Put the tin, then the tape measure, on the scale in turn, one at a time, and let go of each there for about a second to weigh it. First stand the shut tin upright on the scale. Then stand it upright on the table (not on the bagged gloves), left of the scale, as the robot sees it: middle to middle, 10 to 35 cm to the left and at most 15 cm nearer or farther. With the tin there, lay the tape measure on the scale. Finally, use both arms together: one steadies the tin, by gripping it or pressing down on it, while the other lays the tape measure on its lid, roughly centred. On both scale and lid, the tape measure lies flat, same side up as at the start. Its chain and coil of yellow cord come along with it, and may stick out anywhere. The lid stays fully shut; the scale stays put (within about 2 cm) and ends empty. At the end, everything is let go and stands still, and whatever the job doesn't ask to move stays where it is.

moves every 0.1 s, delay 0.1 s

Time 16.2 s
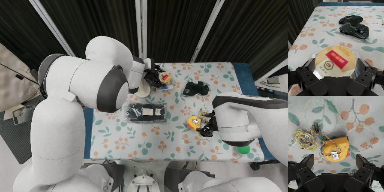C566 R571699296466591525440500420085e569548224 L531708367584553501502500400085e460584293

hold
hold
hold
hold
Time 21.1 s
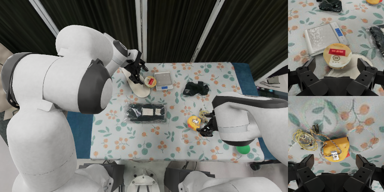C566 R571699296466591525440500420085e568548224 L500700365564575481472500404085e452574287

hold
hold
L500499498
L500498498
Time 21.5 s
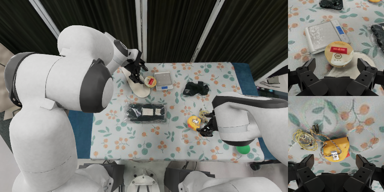C566 R571699296466591525440500420085e568548224 L500701365563576481472499404085e452575288

L500497498
L500498498
L500498498
L500498499
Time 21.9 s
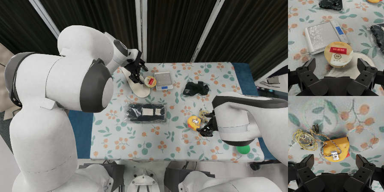C566 R571699296466591525440500420085e568548224 L500701365563575480472498404085e452575288

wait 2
L506505495
L513512490501500499500
L519519488
L524525487
L523526490
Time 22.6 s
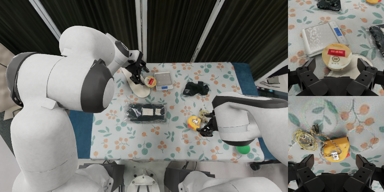C566 R571699296466591525440500420085e568548224 L502702363563575479471497404085e453575289

L520525494503498499500
L515520497504498499500
L511516500504498499500
L507511501504498498500
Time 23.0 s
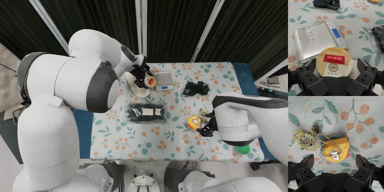C566 R571699296466591525440500420085e568548224 L507708360562575478471496404085e455578290

L505508502504498498500
L505506502504498498500
L504506502504499499500
L504506502504499499500
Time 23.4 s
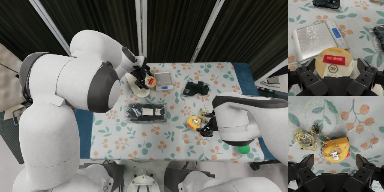C566 R571699296466591525440500420085e568548224 L508709360563575478471497404085e455578290

L504506502503499499500
L504505501502499499500
L502504499
L500502499
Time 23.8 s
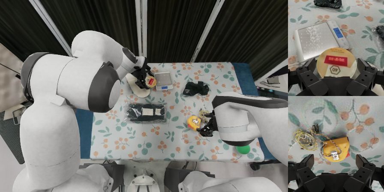C566 R571699296466591525440500420085e568548224 L509710361564575481471500404085e455579291

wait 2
L499498500
L499498500
L499498500
L500498500
L500498500
L500498499
L501498499
L501498499500500500460
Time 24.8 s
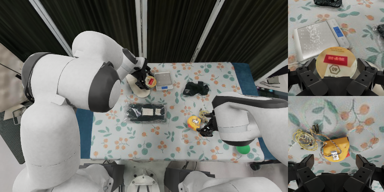C566 R571699296466591525440500420085e568548224 L509711361564575481472500404085e455579291

L500498499500500500460
L500498500500500500460
L500498500500500500460
L500499499500500500460
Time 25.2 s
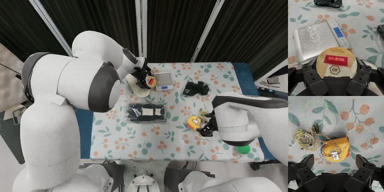C566 R571699296466591525440500420085e568548224 L509711361564575481472500404071e455579291

L500499499500500500460
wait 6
L500490500500500498490
L500481500499500495490
L494463498497498490490
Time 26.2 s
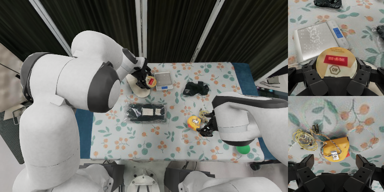C566 R571699296466591525440499420085e568548224 L509709361564574481472500404071e454577290

L487447495496496485490
L466454488496491485490
L448466481497487487490
L436483474498484490490
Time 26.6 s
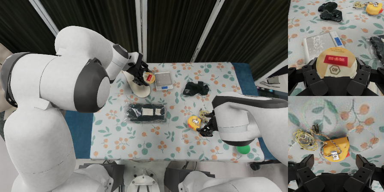C566 R571699296466591525440499420085e568548224 L502697361574565484479500402071e448572287

L432493470499483491490
L432497469499483492490
L433497470500483492490
L433496473500482493490
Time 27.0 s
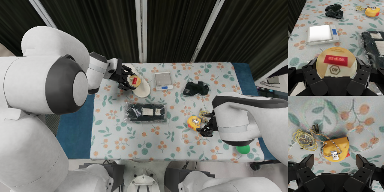C566 R571699296466591525440499420085e568548224 L480698353580560498497500400071e438566282

L433495475501482493490
R496512503 L442506479501484493490
R492523505 L451517483501486493490
R489532507500500499500 L471526491501491495490
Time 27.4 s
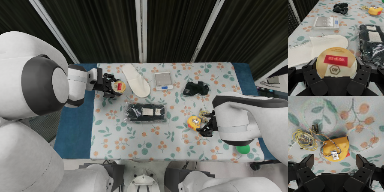C566 R570699296465590526439499421085e568548226 L462699346582556511513500401071e432564279

R489538509 L486532498501495496490
R493536509498498497500 L498531504501499497490
R496532509498498496500 L502528507
R498526507499498496500 L502523510
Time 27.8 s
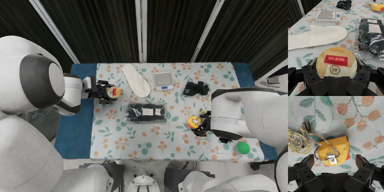C566 R566708298464590526438498422085e563550241 L457707342582555516519500402071e428567282

R499520506500498497500 L502518513
R500514504500498497500 L502512513
R501509502501498497500 L501509513
R501505502501498498500 L501506512
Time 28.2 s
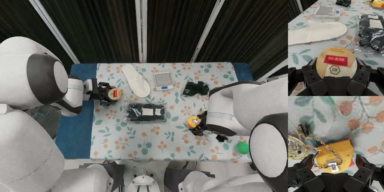C566 R565712299465590525438498422085e560552248 L457710342582555516519500402071e428569284

R500504501501498498500 L501505512
R500503501 L501505512
R500503500 L501505511
R500503500 L501505510
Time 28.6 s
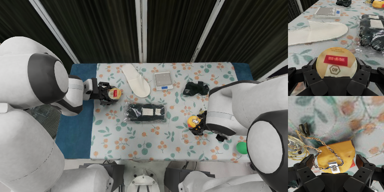C566 R565712299465590526439499421085e560553249 L457710343583554516519500402071e428570285

R501503500 L500505507
R502502500 L499504503
R504501500 L499502501
R504500500
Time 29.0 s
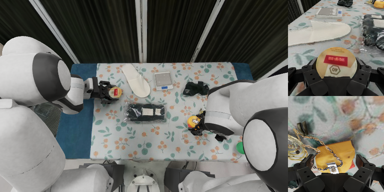C566 R565713299466590525440499420085e559553250 L457712345584552516519500402071e428572287

R503499500 L499499498
L499499498
L500499498
L500499498
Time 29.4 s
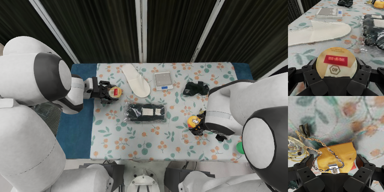C566 R565713299466591526439500421085e559553251 L457712345584552516519500402071e428572287

L500499498
L500499498
L500499498
L500499498
L500499498
L500499498
L500499498
R499499500500500500460 L500499498500500501514
R499499500500500500460 L500499498500500501514
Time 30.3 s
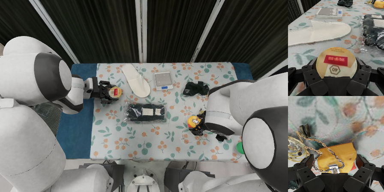C566 R566713299467591525439500420081e559553251 L457712345584552516519500402071e428572287

R499499500500500500460 L500499499500500501514
R499498500500500500460 L499499500500500500507
R499499500500500500460
R499499499500500500460
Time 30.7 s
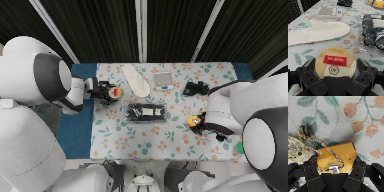C566 R566713299467591525439500420062e559553251 L457712345583553516519500402085e428571287

R498499499500500501460
hold
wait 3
R499489499
R499479500
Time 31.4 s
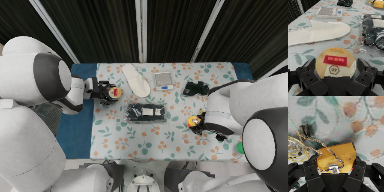C566 R565713299466591525440500420062e560553249 L457712345583553516519500402085e428571287

R492461514500498500490
R484445527501497500490
R470451550502493500490
R458462566503491501490
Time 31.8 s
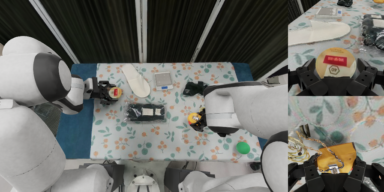C566 R563702306466591522443499418062e561550241 L457712345583553516519500402085e428571287

R453481575502489501490
R452497581499487500490
R453509584497486499490
R455517587496486499490
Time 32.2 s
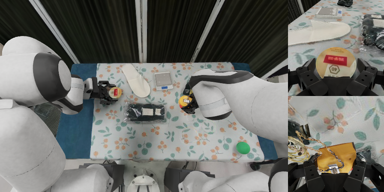C566 R547692327461589523454503411062e559551241 L457712345583553516519500402085e428571287

R456521589495486498490
R457522590495486498490
R459527587496487499490
R462531584496488499490
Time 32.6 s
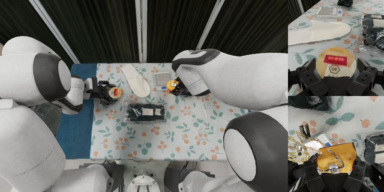C566 R535692348460590517465503406062e551556255 L457712345583553516519500402085e428571287

R472540565496490499490
R483547548496493499490
R493547529496496499490
R500543516497498500490
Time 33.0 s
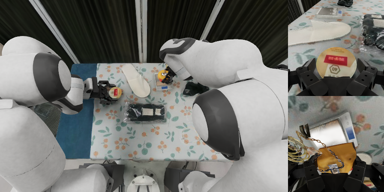C566 R525700366460591513474502403062e544566270 L457711345583553516519501402085e428571287

R503534510497499501490
R504526509
R504518509
R503513508
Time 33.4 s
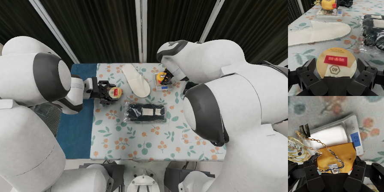C566 R525706367461591510474500403062e543570275 L457711345583553516519501402085e428571287

R503511507
R502511506
R502511505
R503511505
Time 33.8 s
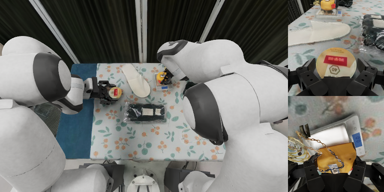C566 R525706367461591511474500403062e543571275 L457711345583553516518501402085e428571287

R503511504
R502509503
R500505502
R499501501
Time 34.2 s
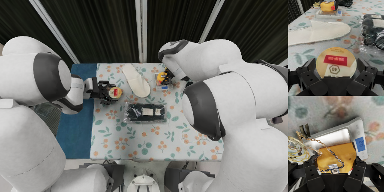C566 R526709368459591510475500403062e543573277 L457712345584553516518500402085e428572287

hold
R499500498
R499500498
R499500498
R499500498
R500500498
R500500498
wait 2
R500500498500500500523
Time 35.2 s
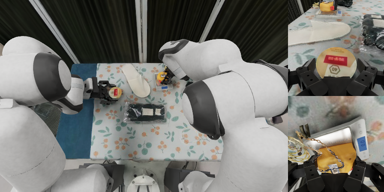C566 R526709369459591510475500403062e543573278 L457712345584553516518500402085e428572287

R500500498500500500523
R500500498500500500523
R501500499500500500516
R502500499500500500508
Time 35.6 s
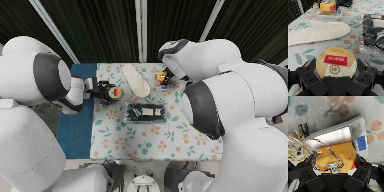C566 R525709369459591510476499403085e543573278 L457712345584553516519500402085e428572287

R502500499
R502500499
hold
hold
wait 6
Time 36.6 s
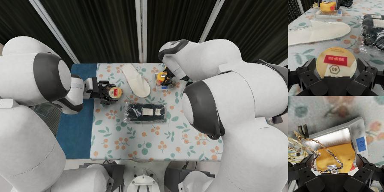C566 R526709368459591510475499403085e543573278 L457712345584553516519500402085e428572287

hold
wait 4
R500499500500500500460 L500500500500500500460
R500499500500500500460 L500500500500500500460
R500499500500500500460 L500500500500500500460
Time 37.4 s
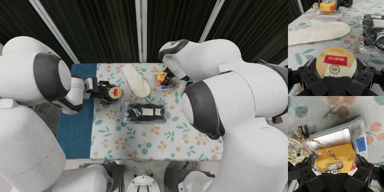C566 R526709368459591510475499403076e543573278 L457712345584553516519500402076e428572287

R500499500500500500460 L500500500500500501460
R500499500500500500460 L500500500500500501460
R499500500500500500460 L500500500500500501460
R499500500500500500460
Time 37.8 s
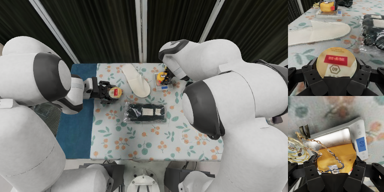C566 R526709368459591510475499403062e543573278 L457712345584553516519500402071e428572287

R499499500500500500460
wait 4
R499490500
R499481500
R483467494500497500490
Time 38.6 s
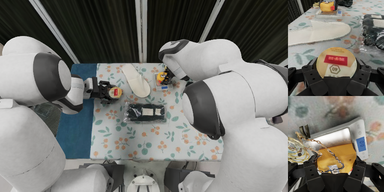C566 R526709369459590510475500403062e543573277 L457712345583553516518500402071e428572287

R468456487500494499490
R445462478499491499490
R428472471499489499490
R418485466498487499490
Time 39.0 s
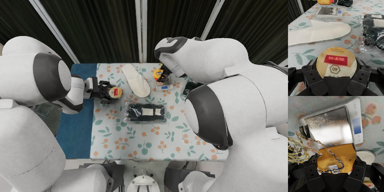C566 R513697366457590508484501401062e541568271 L457712345583553516519500402071e428571287

R416496464498486498490
R419501467499487497490
R421502471499487497490
R422502475501488497490
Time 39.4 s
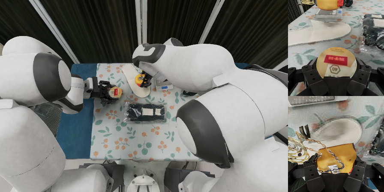C566 R490696355456590500499499400062e536566267 L457712345583553516518500402071e428571287

R421501480501488497490
R426507486502489497490
R431514490502490498490
R449524497502493498490
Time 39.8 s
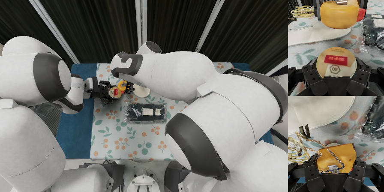C566 R464695344456590492516499401062e530568265 L457712345583553516518500402071e428571287

R464531504501496498490
R481533510501499497490
R490530514502501497490
R494524515502502498490
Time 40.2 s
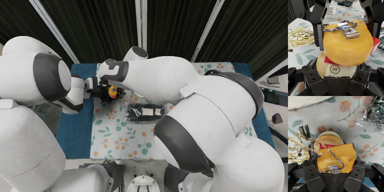C566 R456701341457590489520498402062e525572267 L457712345583553516518500402071e428571287

R494519514502501498490
R494512512
R493509511
R494509510
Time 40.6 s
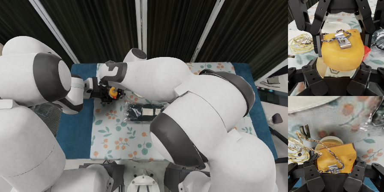C566 R456704342458590490520498402062e524574269 L457712345583553516518500402071e428571287

R494508510
R494508510
R495507510
R495507509
R497505507
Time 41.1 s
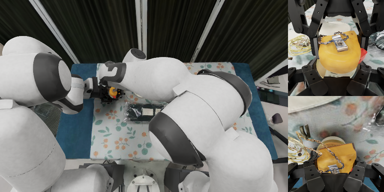C566 R455706344459591491520499402062e523575270 L457712345583553516518500402071e428571287

R498503504
R500503502
R502503500
R502503500
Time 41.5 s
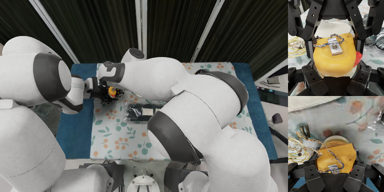C566 R454706345459591491520500402062e523576270 L457712345583553516519500402071e428571287

R502503500
R502502500
R502502500
R502502500
R502502500
R502502500
R502502500
R501502500500500500523
R501501500500500500523
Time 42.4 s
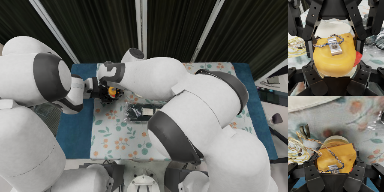C566 R454706345459591491519499402062e523576271 L457712345583553516519500402071e428571287

R501501500500500500523
R499498499500500500516
R498496498500500501508
R496493498
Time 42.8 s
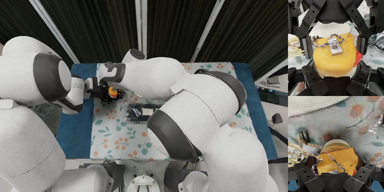C566 R456708345460591491518499402085e523577271 L457712345583553516519500402071e428571287

R499485499 L500500500500500499514
R502479499 L500500500500500499514
R508469500 L500500500500500499514
R514460500 L500500500500500499507
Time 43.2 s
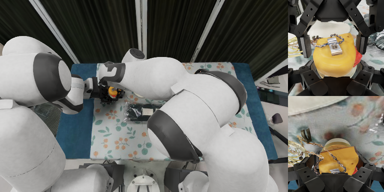C566 R455706346459591492518500402085e523576271 L457712345583553516519500402081e428571287

R520455498 L495496499
R524452494 L489492498
R525454491 L479486496
R524457489497499499500 L471480494
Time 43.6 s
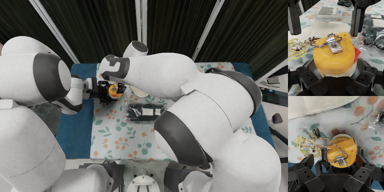C566 R458696350458591494518502402085e527572268 L456711344583553516519500402085e428571287

R519469487497499499500 L465474493
R514480485497499499500 L463471493
R509490485497499500500 L466470492
R508495485497500500500 L470472492
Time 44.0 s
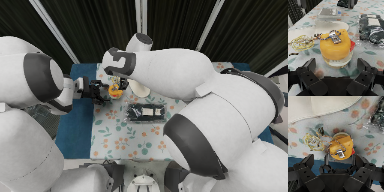C566 R462688350458591495518503402085e530567265 L445706343583553516518501402085e425569284

R507496486497500500500 L481479493
R506495488497500500500 L491486495
R505494490 L499491496
R503494493 L502494497
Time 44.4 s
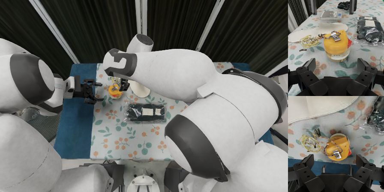C566 R463688348459591493519500402085e531566264 L439701342583552517519502402085e422566280

R502495496 L502495498
R501498498 L501496499
L501496500
R499502501 L501498500
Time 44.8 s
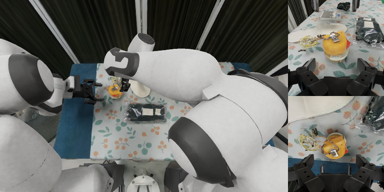C566 R464686346458591492519500402085e532565263 L439700341584553516519500402085e423566279

R498502501
R498502502
R498502502
R498502502 L499501500
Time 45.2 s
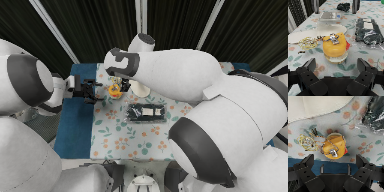C566 R464686346459591492519500402085e532565263 L440700341584552516518500402085e423565279

R498502502 L498501501
R498502502 L499501501
R498502502
R498502502
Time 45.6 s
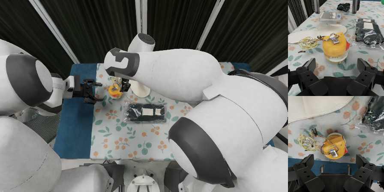C566 R464686346459591492519500402085e532565263 L439700341584552516519500402085e422565279

R498502502
R498501502
R498501503
R498500503
R498500503
